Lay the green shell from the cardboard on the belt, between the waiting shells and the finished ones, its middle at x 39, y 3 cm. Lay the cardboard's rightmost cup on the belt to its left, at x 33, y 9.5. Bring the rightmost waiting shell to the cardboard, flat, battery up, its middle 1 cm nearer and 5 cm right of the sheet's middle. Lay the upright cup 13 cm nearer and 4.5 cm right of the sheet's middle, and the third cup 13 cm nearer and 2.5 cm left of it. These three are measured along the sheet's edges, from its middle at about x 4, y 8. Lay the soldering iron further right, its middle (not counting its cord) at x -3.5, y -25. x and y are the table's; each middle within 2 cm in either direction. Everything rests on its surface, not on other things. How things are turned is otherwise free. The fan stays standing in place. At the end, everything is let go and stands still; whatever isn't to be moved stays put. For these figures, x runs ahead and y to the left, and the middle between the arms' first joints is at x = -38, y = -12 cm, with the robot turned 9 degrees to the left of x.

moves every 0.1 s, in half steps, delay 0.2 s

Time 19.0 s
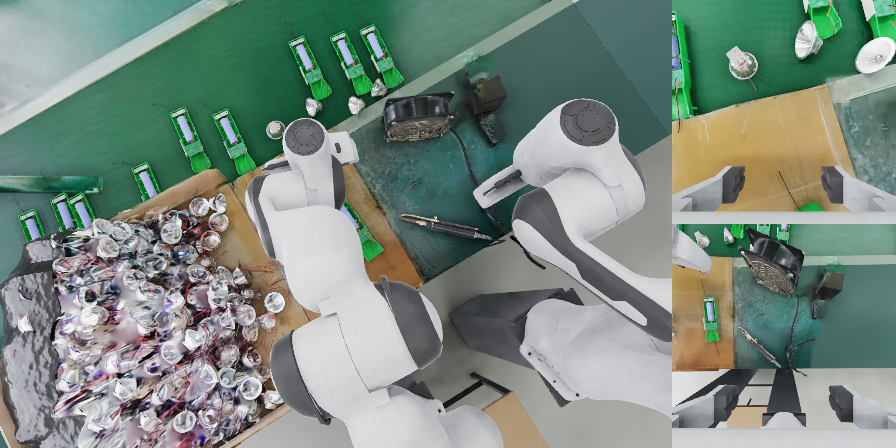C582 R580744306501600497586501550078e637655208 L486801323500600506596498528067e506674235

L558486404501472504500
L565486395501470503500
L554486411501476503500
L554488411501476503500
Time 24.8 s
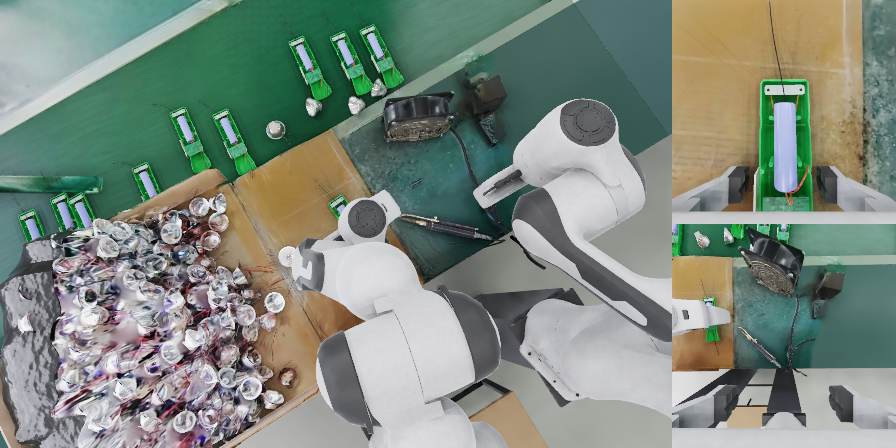C582 R580744306501600497586501550078e637655208 L507813293494599508582500557056e520668234

L501496498500500500490
L499498497500500500490
L501498498500500500490
L501498498500500500495
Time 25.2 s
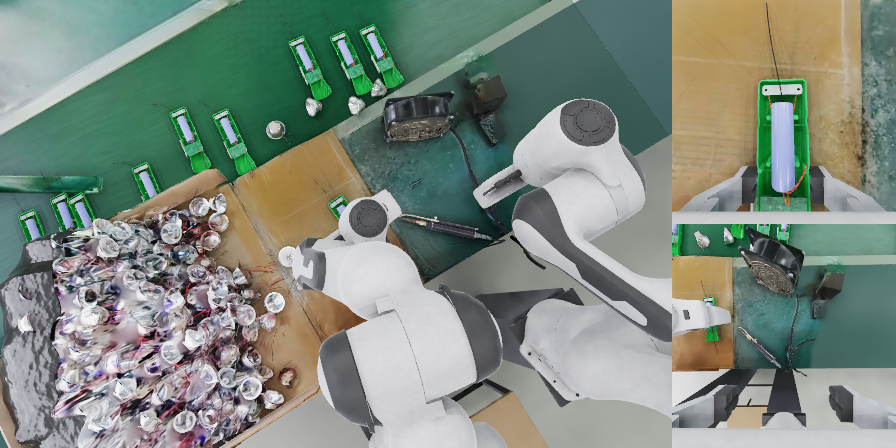C582 R580744306501600497586501550078e637655208 L507813294494599508582500557040e520668235

L501498498500500500495
L501478498500500500495
L501460498500500500505
L490430516500504500500
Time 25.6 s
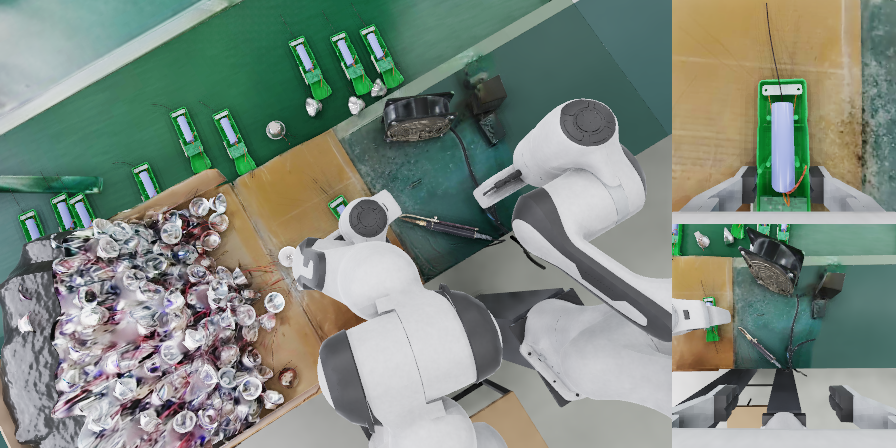C582 R580744306501600497586501550078e637655208 L507812294494599509582500557040e520667233

L482404534498508499500
L469412555498510499500
L457430572501512498500
L454456579501512498500
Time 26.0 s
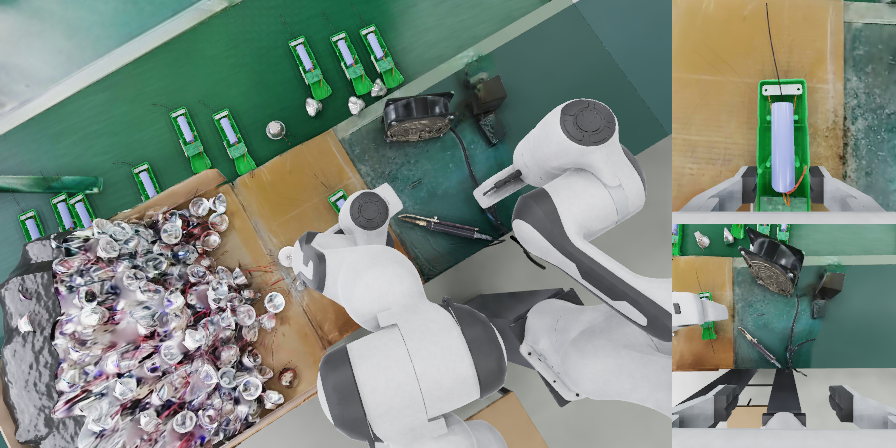C582 R580744306501600497586501550078e637655208 L506803298493599508583501556040e520664229

L469484561499510496500
L470500564498510495500
L471512573496512494500
L464516587496514492500
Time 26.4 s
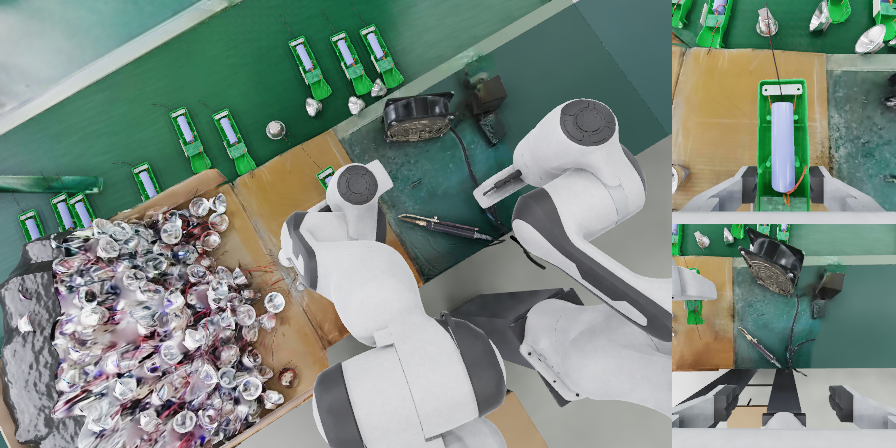C582 R580744306501600497586501550078e637655208 L499795309492599510585502552040e518663227

L470518574498512493500
L467518579498510493500
L466518581498510493500
L463516591498512493500
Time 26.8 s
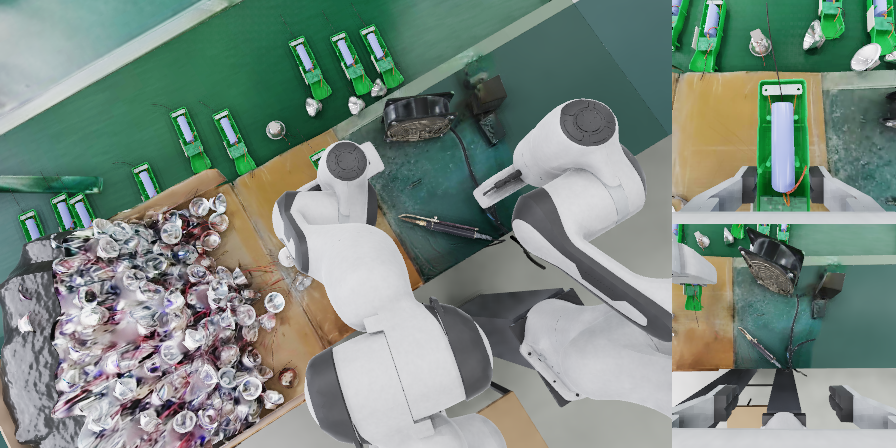C582 R580744306501600497586501550078e637655208 L495795318492599509587503548040e516666231

L472514575499512491500
L469514578499512491500
L468516582499512491500
L462514593499512491500
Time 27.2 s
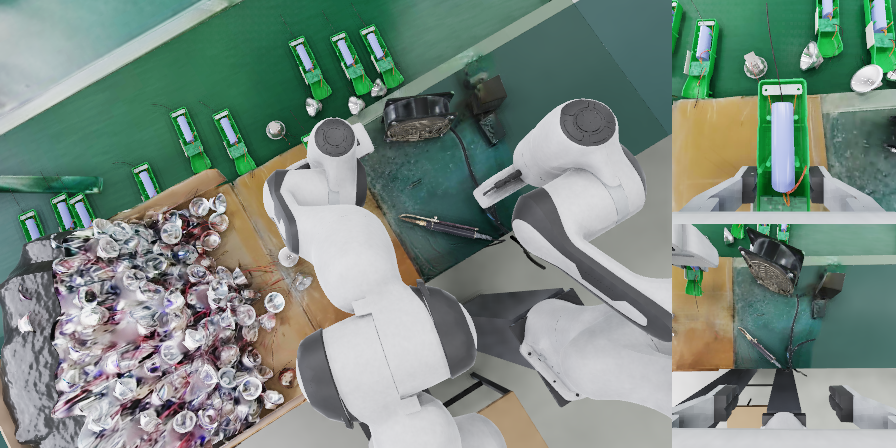C582 R580744306501600497586501550078e637655208 L490796328492599509589503545040e513672236

L472514577501510492500
L470514583501512490500
L467516584501512490500
L462514593499514489500
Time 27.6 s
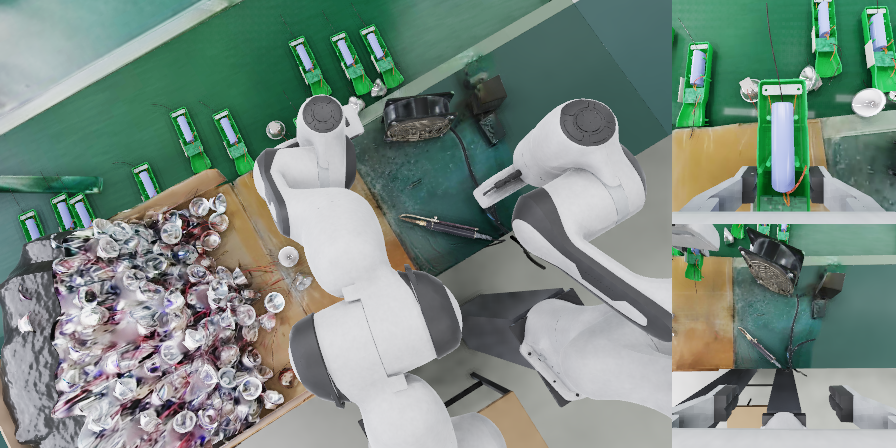C582 R580744306501600497586501550078e637655208 L484796338492599509591504541040e510678241

L469512578499510489500
L470514583501510490500
L468514586501512490500
L463514595501514490500
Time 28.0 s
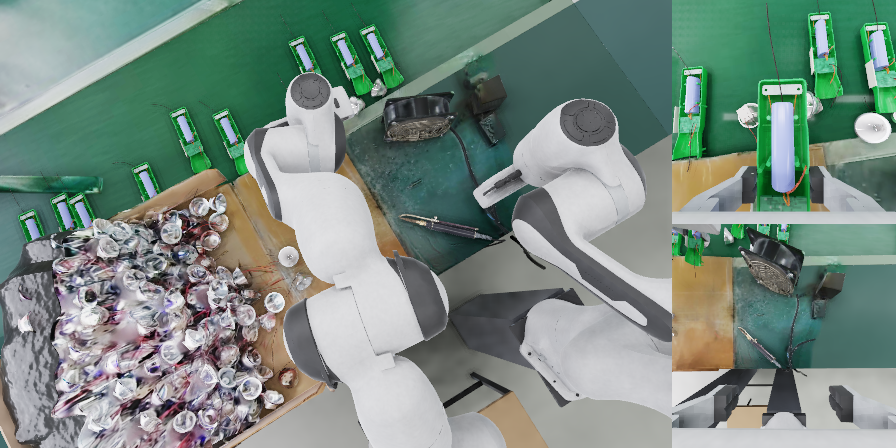C582 R580744306501600497586501550078e637655208 L479796349492599509593504537040e507685246

L471514579501512490500
L469516585501512490500
L470520589502512488500
L466520598502514488500
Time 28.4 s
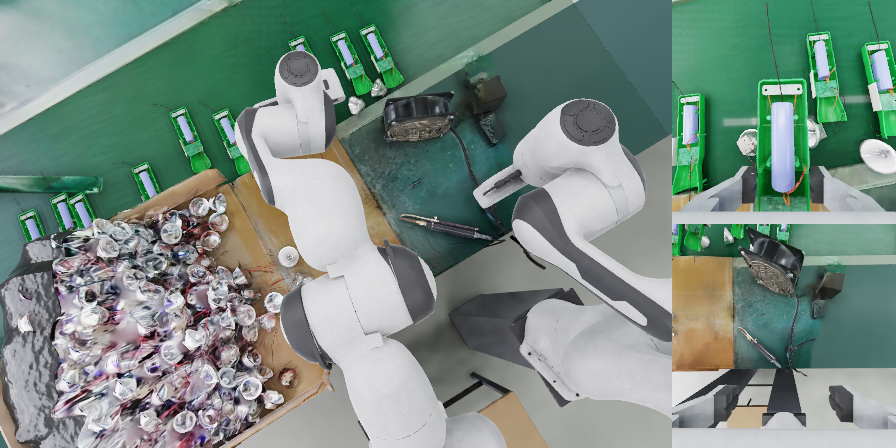C582 R580744306501600497586501550078e637655208 L473796360492599508594505533040e505696252

L474518584501512490500
L480540571503510491500
L490554556503510491500
L493560546503508491500
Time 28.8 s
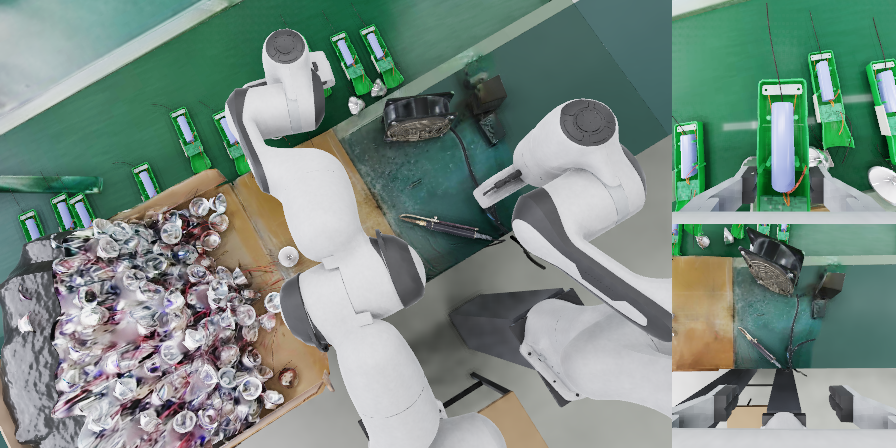C582 R580744306501600497586501550078e637655208 L469797369493599508595505530040e504707256

L493558538503508491500
L496542530503508491500
L498534525503506491500
L501526517503506491500
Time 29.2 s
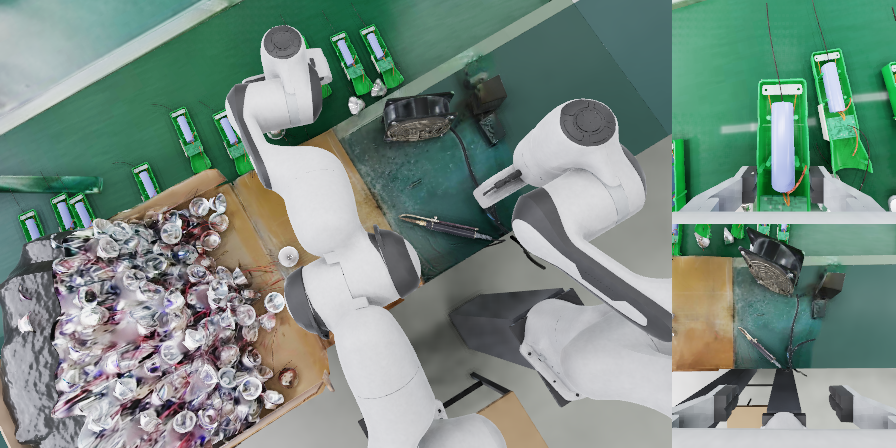C582 R580744306501600497586501550078e637655208 L468805373493599508596504528040e504719259

L502522513503506491500
L502522511503506491500
L503524510503506491500
L504524508503506491500
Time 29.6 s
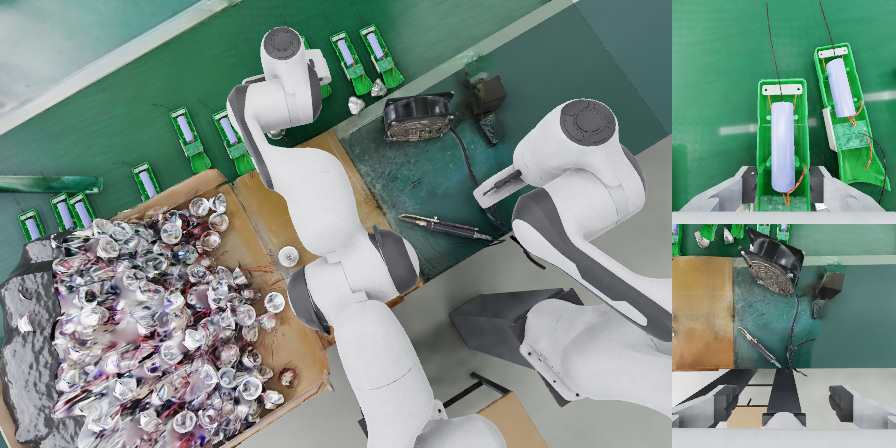C582 R580744306501600497586501550078e637655208 L467809374493599508596504528040e505724260

L504524508503506491500
L504518508503506491500
L504512508503506491500
L504508508503506491500
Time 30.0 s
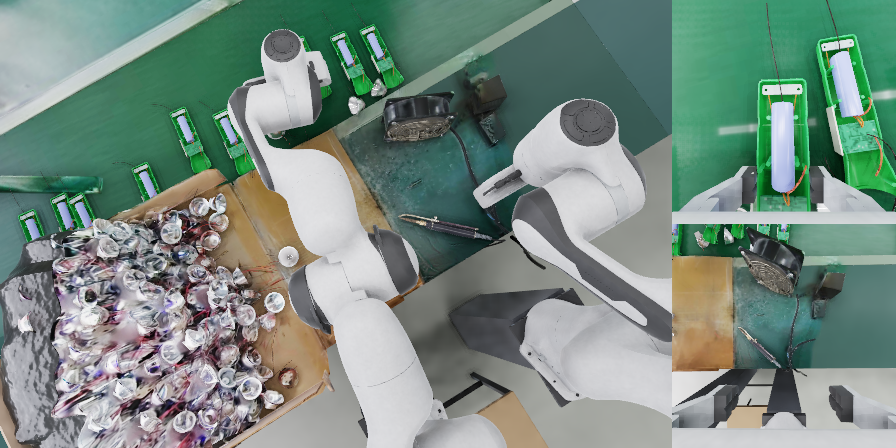C582 R580744306501600497586501550078e637655208 L467811374494600508596504528040e505727260

L504504508503504491500
L504504508503504492500
L504504506503504492500
L502506505502506494500
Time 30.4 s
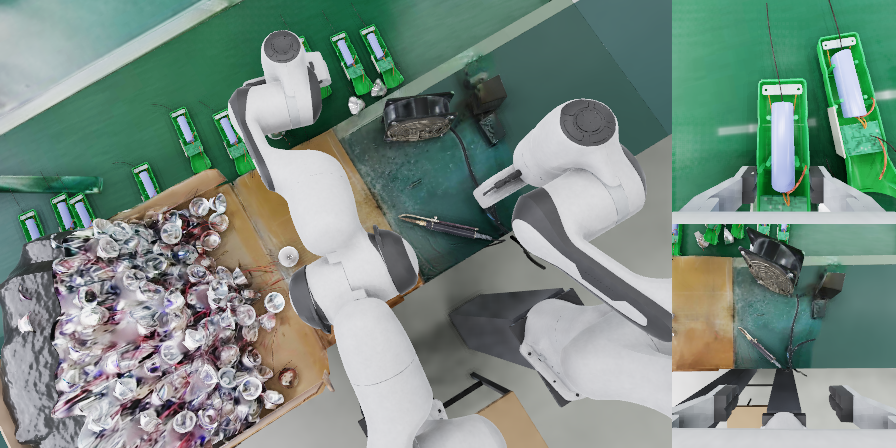C582 R580744306501600497586501550078e637655208 L467811374495600508596503528040e505728260

L499506502501504496500
L499504502
hold
hold
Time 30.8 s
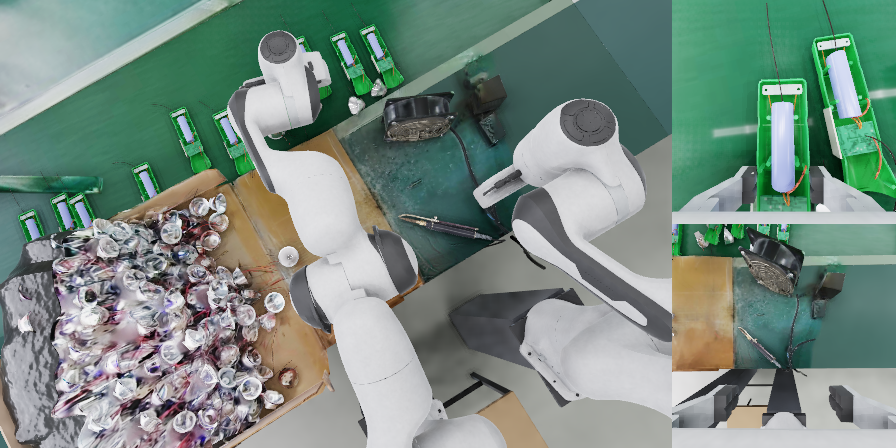C582 R580744306501600497586501550078e637655208 L468812375497600509597500526040e505730260

hold
hold
hold
hold
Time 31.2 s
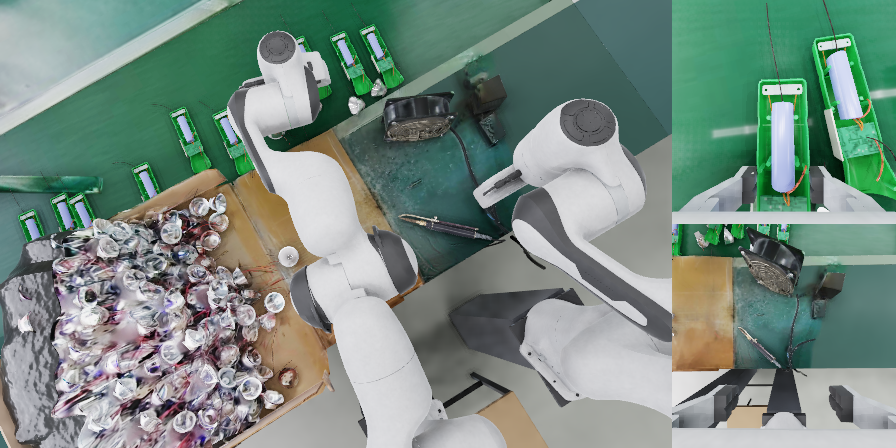C582 R580744306501600497586501550078e637655208 L468812375498600509597500526040e505731260

hold
L499504497
L499508497
L499514497
L500518500
L500516500500500500514
L499512502502500501514
L499506502502500501511
L497504503
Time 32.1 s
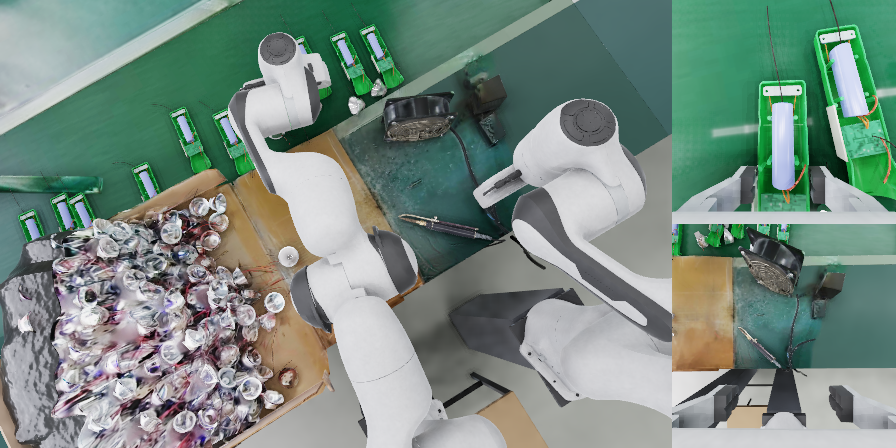C582 R580744306501600497586501550078e637655208 L468814375498600509597500526054e505731260

L497504503
L497504503
L499484502
L499464502
L486432487500496500513
L472404471496492499513
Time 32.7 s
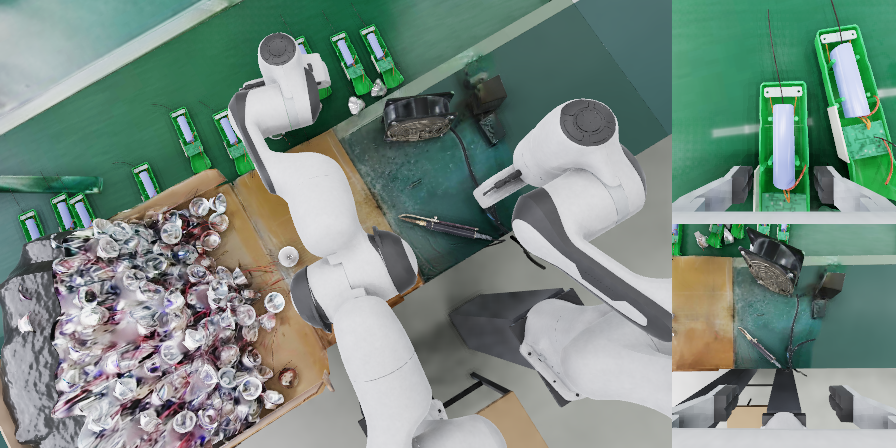C582 R580744306501600497586501550078e637655208 L468813375497600509597500526054e505730260

L453414446492490497508
L440434422491486497500
L434460408489486494500
L452482418489488494500
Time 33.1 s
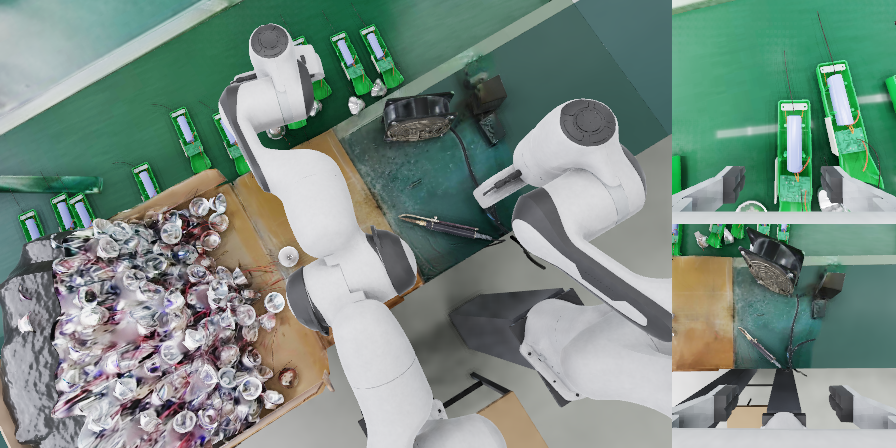C582 R580744306501600497586501550078e637655208 L461802374496599510596501529066e502723259

L456492419491488495500
L457498422491490495500
L452498418493488496500
L461496430495490496500
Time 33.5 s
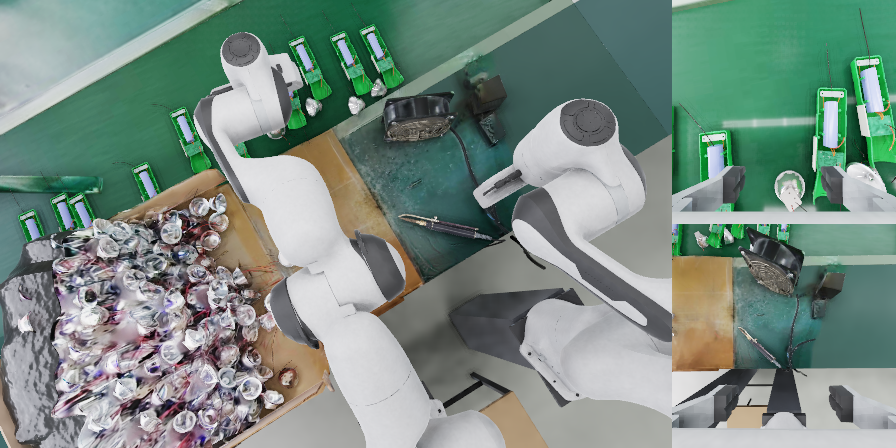C582 R580744306501600497586501550078e637655208 L450800363498600505594501535066e497714255

L458498431495492496500
L464498433495492496500
L466500438495494496500
L471502442497494497500
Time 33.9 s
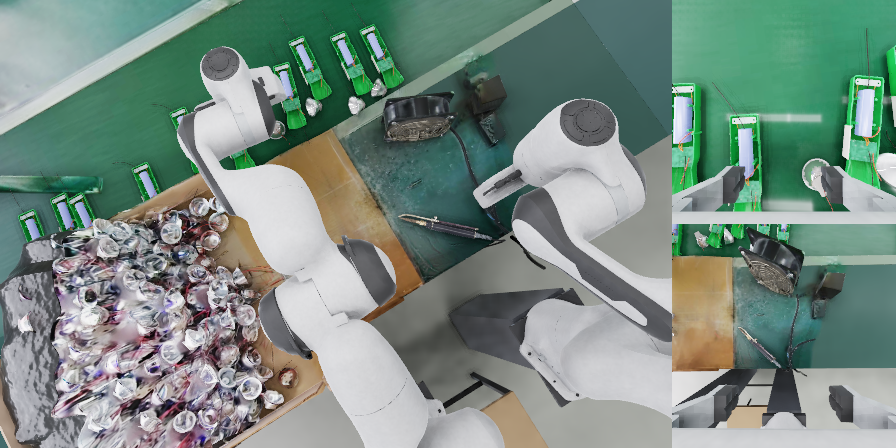C582 R580744306501600497586501550078e637655208 L443801356498600503592501539066e494711252

L477500450497496497500
L487504458
L493506464497496497500
L500508470
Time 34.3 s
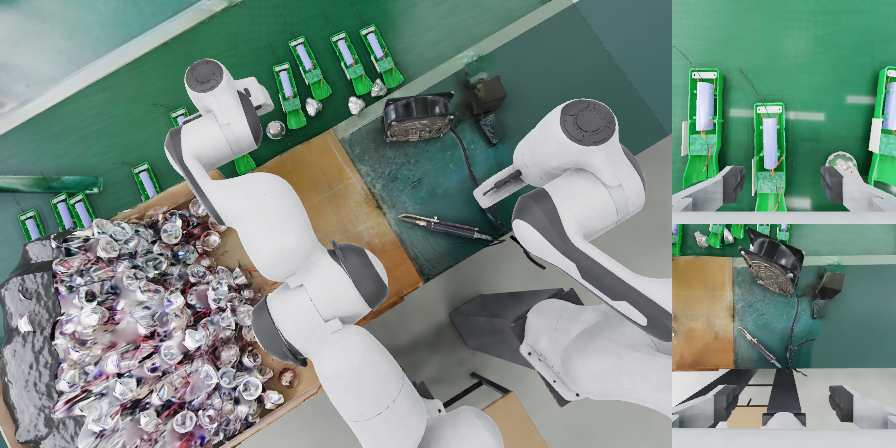C582 R580744306501600497586501550078e637655208 L437802350499600501591501542066e491710250

L501508473
L500510475
L498510474499498497500
L498510476
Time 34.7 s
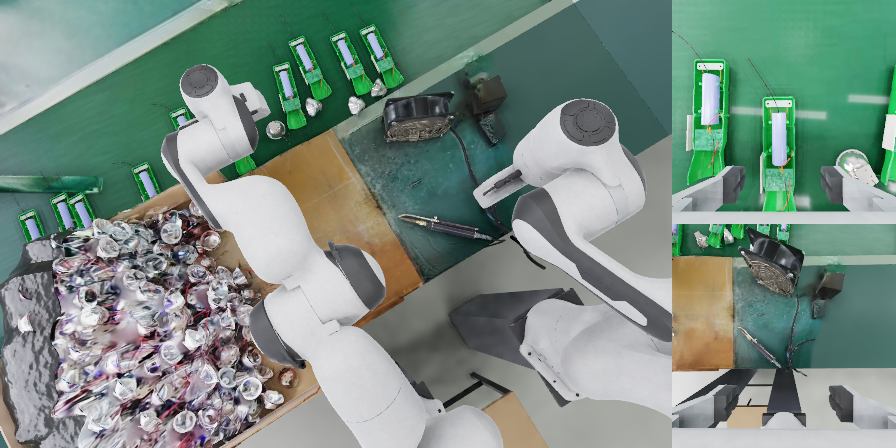C582 R580744306501600497586501550078e637655208 L436804348499600500590501543066e491710250

L501508479
L503506484
L505504487
L506502487
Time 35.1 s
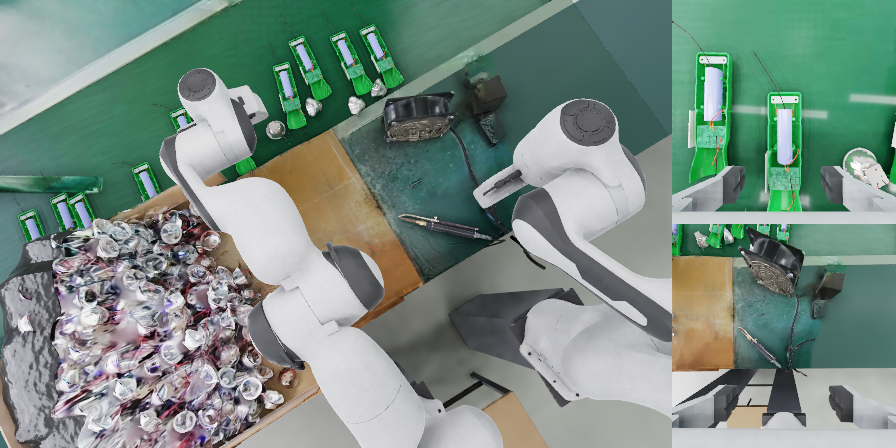C582 R580744306501600497586501550078e637655208 L435805346499600500590501544066e490710249

L506502487
L506502487
L506502487
L506496489
L504492493
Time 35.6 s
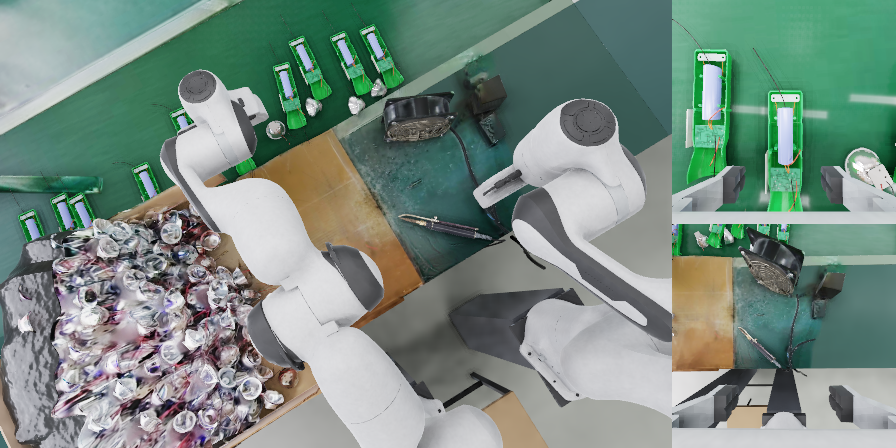C582 R580744306501600497586501550078e637655208 L435806346500600500590501544066e490710249

L505490498
L504492499
hold
hold
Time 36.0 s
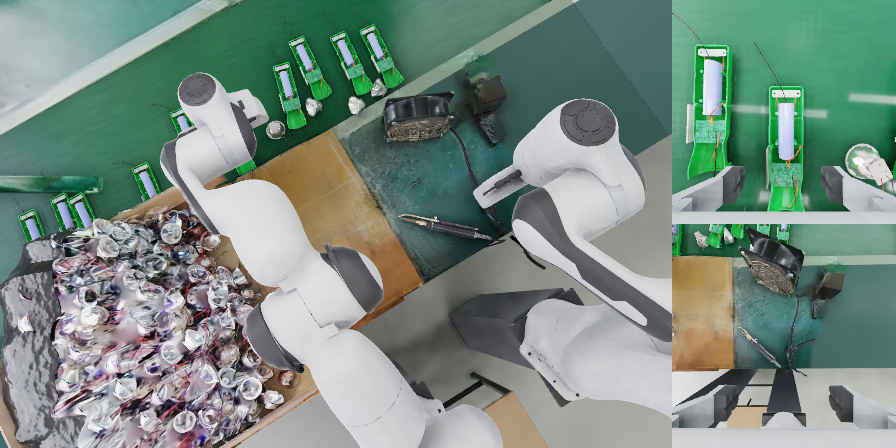C582 R580744306501600497586501550078e637655208 L435805345500600500590500544066e490708248

L498504499
L497504501
L497504501
L497504503
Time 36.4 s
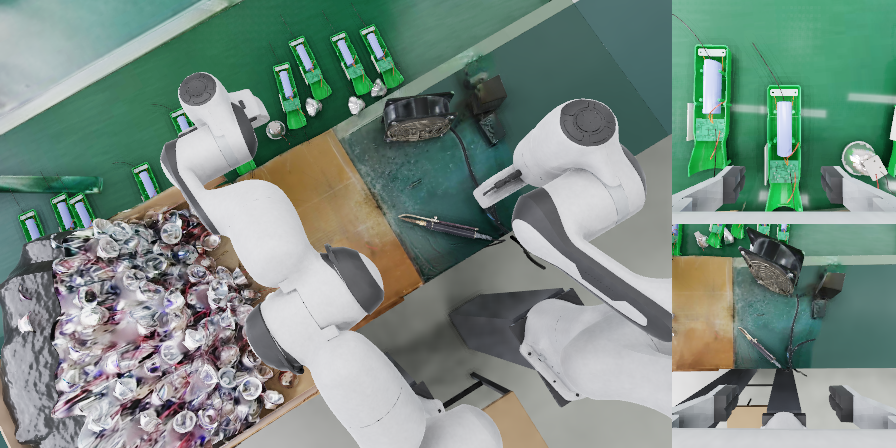C582 R580744306501600497586501550078e637655208 L436805344501600500590500544066e490708248

L499504504
L499502504
L499502504
L499502504
L497502503
L497502503
L497502503
L497502503
L498512506
L497520509
L496532511
L496540511
L498542512
L498542512
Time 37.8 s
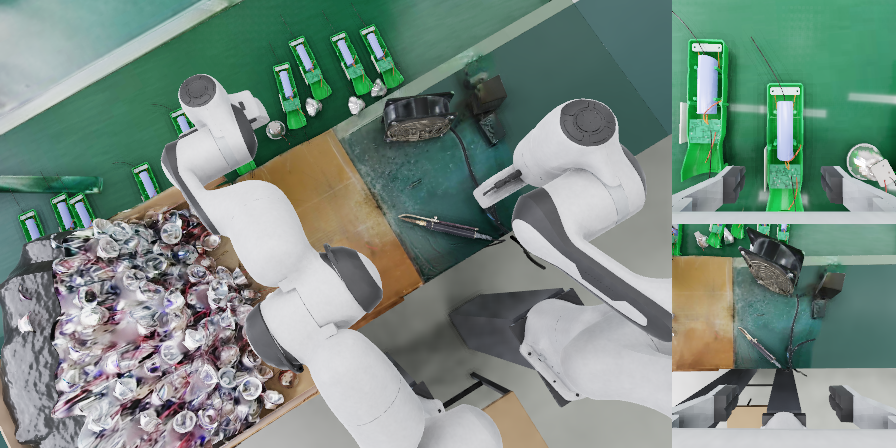C582 R580744306501600497586501550078e637655208 L435808345501600500590499544066e489710249

L498534512
L498526512
L498514512
L501504511
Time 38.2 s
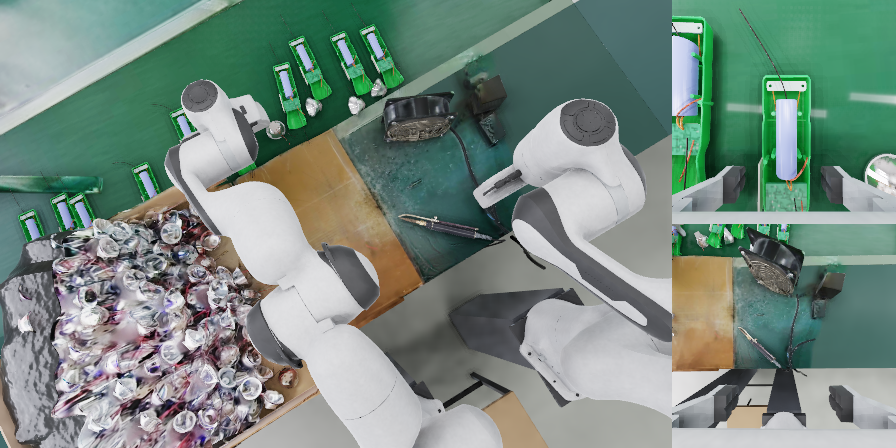C582 R580744306501600497586501550078e637655208 L435815345502600500590499544066e489715250

L501498509
L502496507
L502496507499502504495
L502496507499502504495
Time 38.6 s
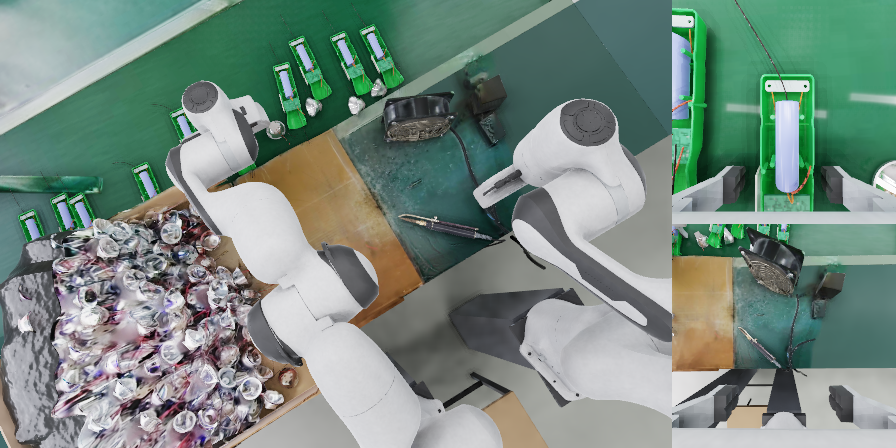C582 R580744306501600497586501550078e637655208 L435815345501600500590499544066e489716250

L502498505499500502490
L499500502499500502490
L496502499499500502490
L497502497499500502490
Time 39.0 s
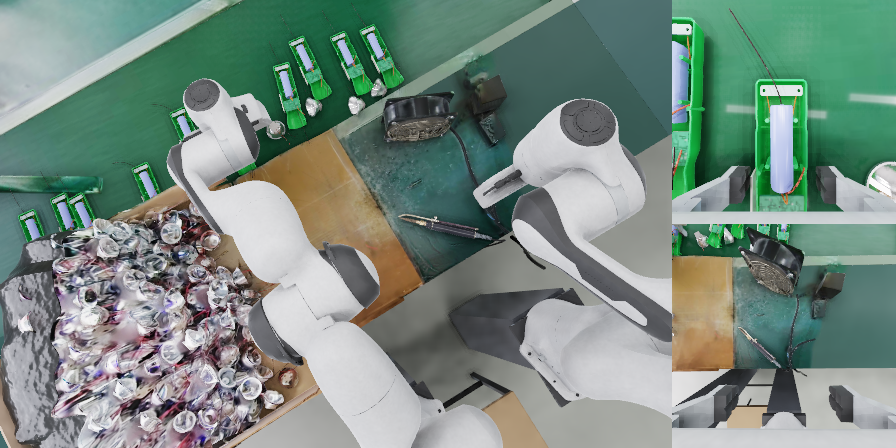C582 R580744306501600497586501550078e637655208 L435815347501600501590499543044e489717250

L497502497499500502490
L498500499499500502490
L498500499499500502495
L498500499500500500495
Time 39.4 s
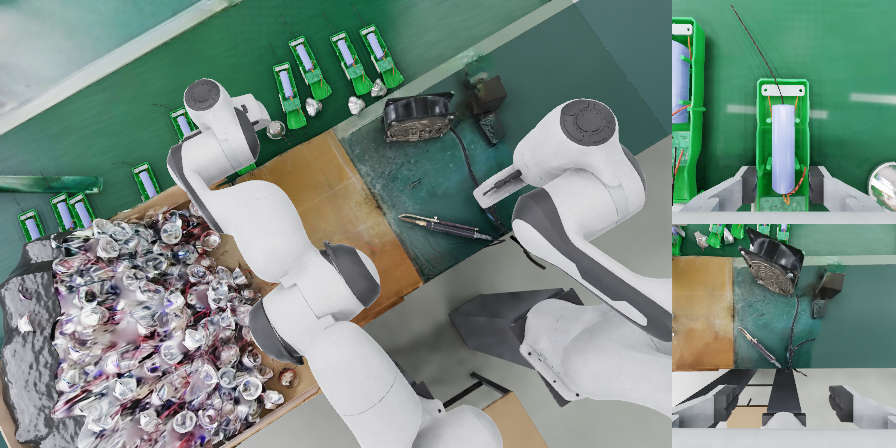C582 R580744306501600497586501550078e637655208 L435815346500600500590499543040e489717250

L500480500500500500495
L502462501500500500505
L530432510500494500500
L559406518498490499500
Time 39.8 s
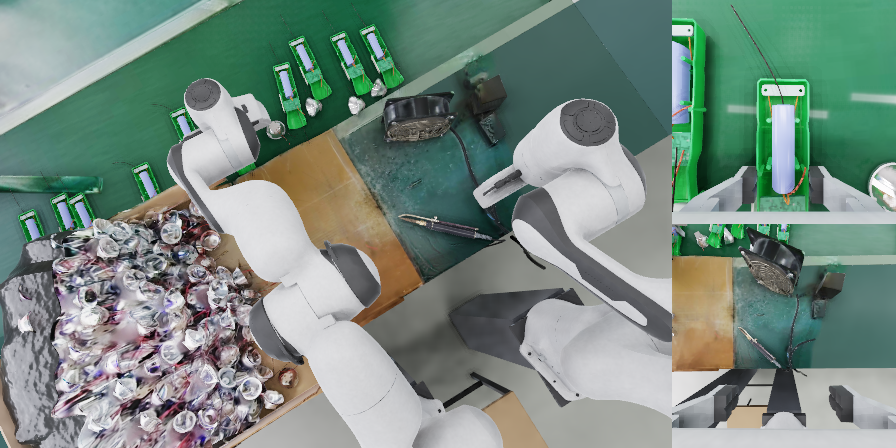C582 R580744306501600497586501550078e637655208 L435814347500600501590500543040e490715251

L585402510498484499500
L603410495495480496500
L610424476495478496500
L584446465495480496500
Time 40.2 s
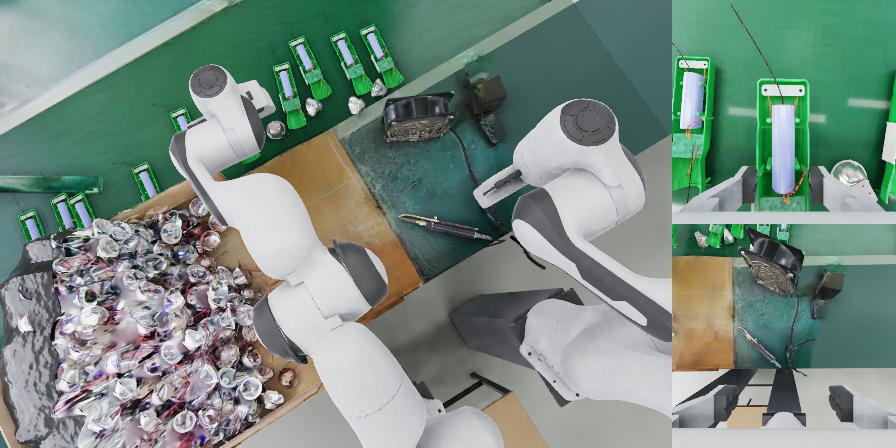C582 R580744306501600497586501550078e637655208 L442804352498600502588501547040e493709251

L574460443496480494500
L568468424498478495500
L573470409499476496500
L564472416499480497500
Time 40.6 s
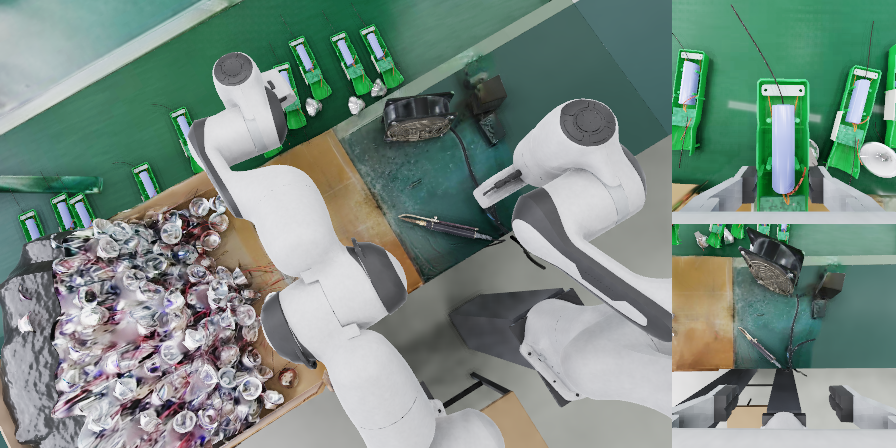C582 R580744306501600497586501550078e637655208 L453798350499600501585501553040e498698249

L571474410497480497500
L576476408497478497500
L584480402499476497500
L573482415499478497500
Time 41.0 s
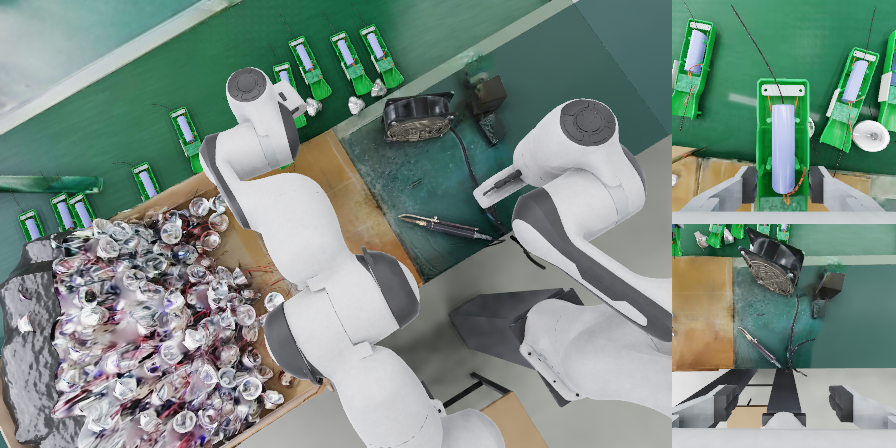C582 R580744306501600497586501550078e637655208 L460796342499600500580500560040e501688245

L576484412499478497500
L577482410499478497500
L582484403499476497500
L571484414499480497500
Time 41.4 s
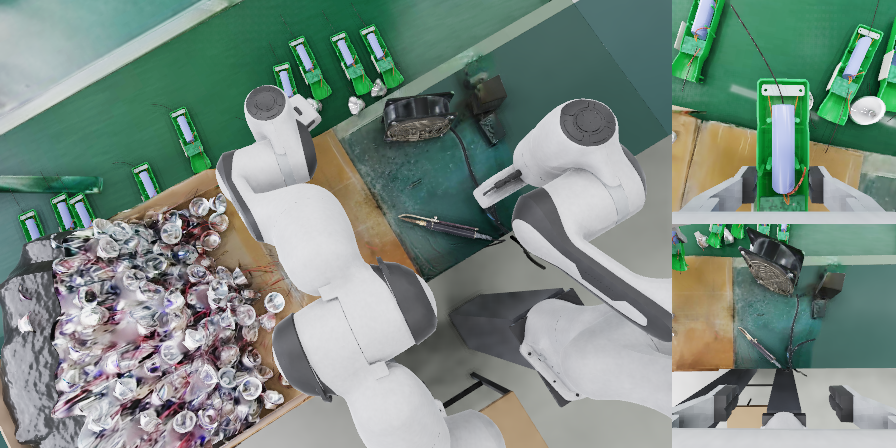C582 R580744306501600497586501550078e637655208 L469796333499600500574500567040e505680241

L573482411500480500500
L575482409500478500500
L582484403500476500500
L571484414499480497500
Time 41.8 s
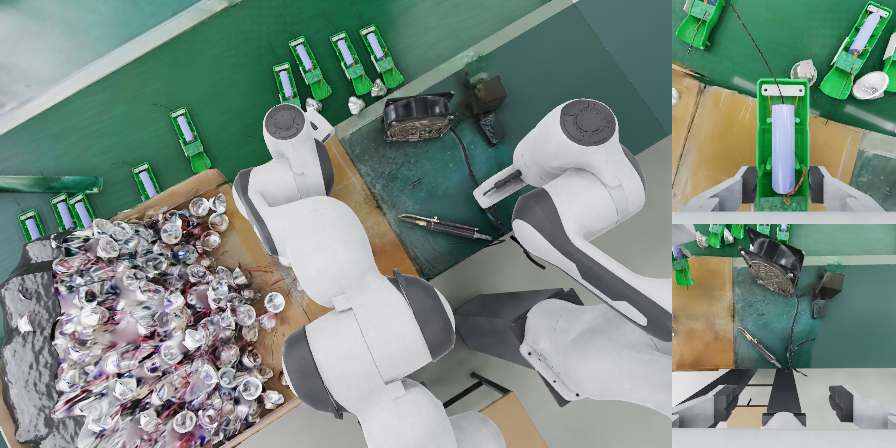C582 R580744306501600497586501550078e637655208 L477796324499600500569500573040e509673237

L575484411499480497500
L575482409501478498500
L580484402501476498500
L569484414500480500500
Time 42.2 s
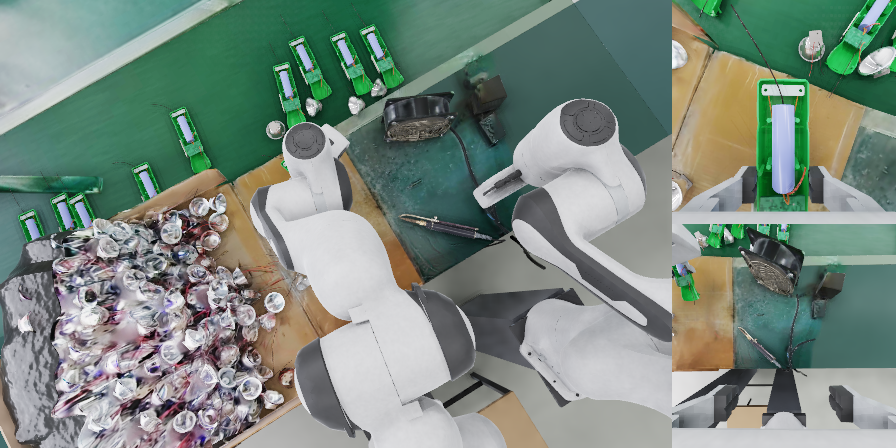C582 R580744306501600497586501550078e637655208 L486796316500600500563500578040e514668232

L571490410500480500500
L571496410500478500500
L577502404501476498500
L567502415499480497500
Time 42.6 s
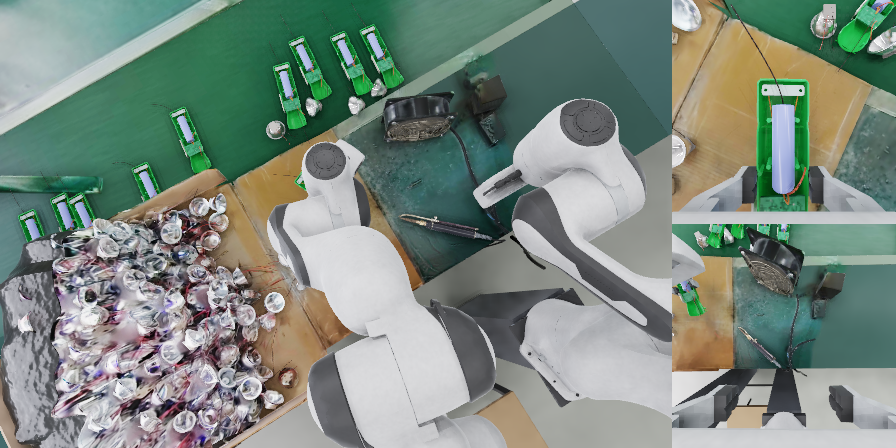C582 R580744306501600497586501550078e637655208 L495796307499600500556500583040e518664228

L558516423499480497500
L548526434500480500500
L541536440500480500500
L538538445500482500500
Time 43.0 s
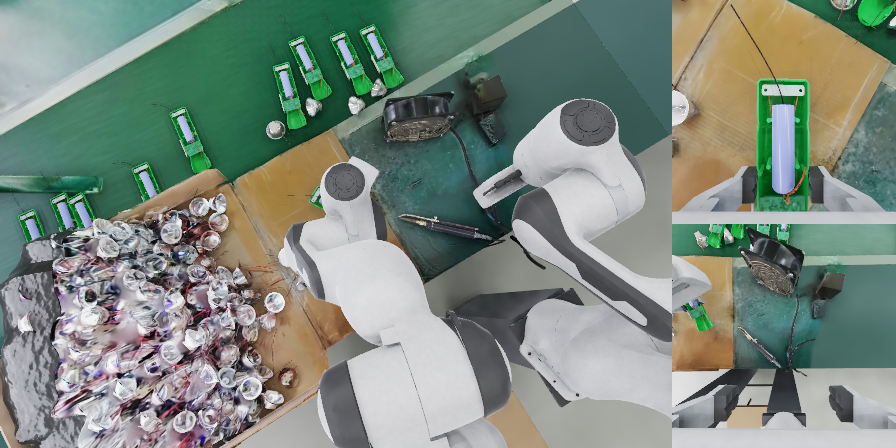C582 R580744306501600497586501550078e637655208 L502799299500600500549500587040e521662226

L533534454498486499500
L523532463498490499500
L516530472498492499500
L512528477498494499500
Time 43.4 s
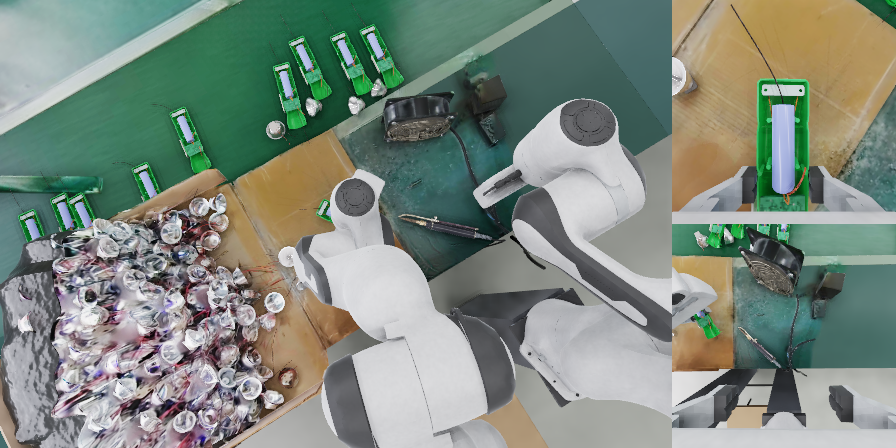C582 R580744306501600497586501550078e637655208 L506804295500600500544500590040e522663228

L512526479498494499500
L513526481498494499500
L512524483
L513524486
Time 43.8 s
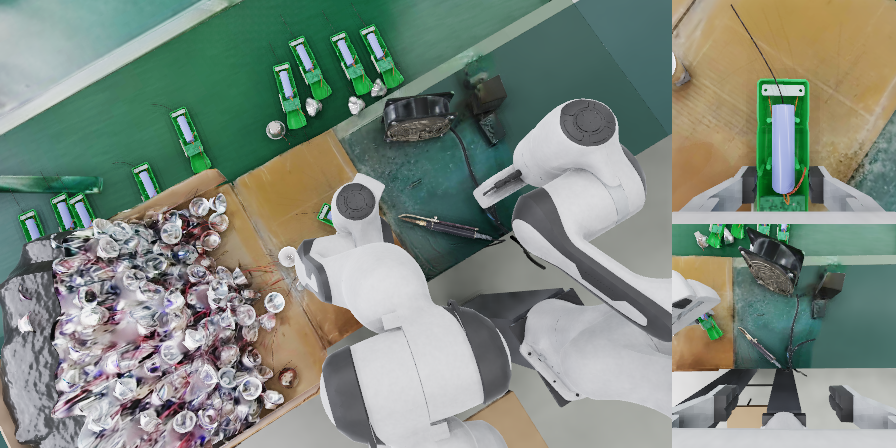C582 R580744306501600497586501550078e637655208 L506807294500600500543500590040e521664230

L513518486
L513514487
L510508489
L510504489
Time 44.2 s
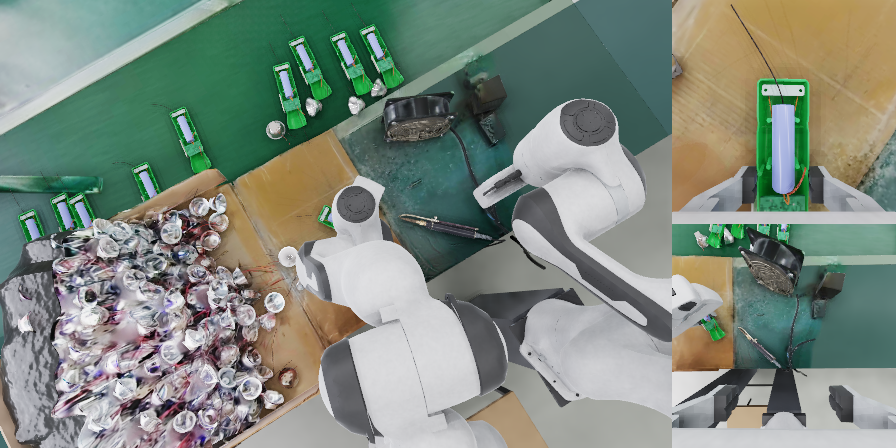C582 R580744306501600497586501550078e637655208 L506810293500600500543500590040e521665232

L510504489
L510504489
L510504489
L508502490
